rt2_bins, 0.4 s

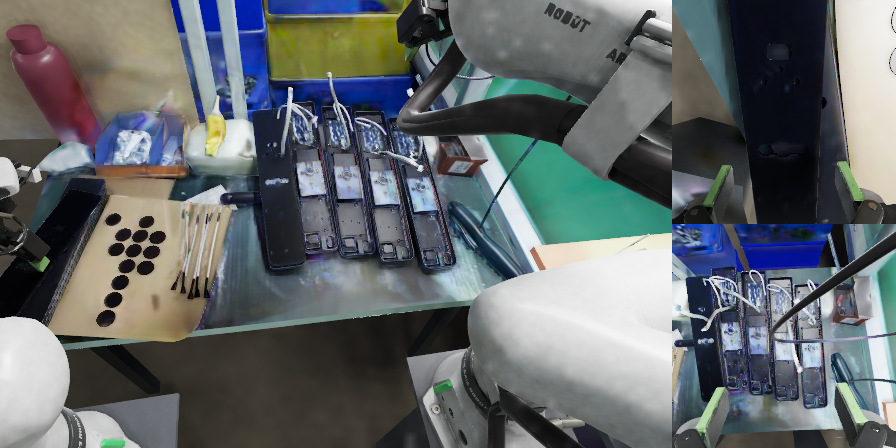R 358 -248 417, 50 -1 -86, -4 -100 -1, 91. L 334 441 53, 0 -1 -100, -35 -94 1, 90. Camera -107 1 711, 56 -16 -81, -17 -98 8

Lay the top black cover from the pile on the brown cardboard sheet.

0 128 128 128 128 128 128 0 128 128 118 128 128 128 1
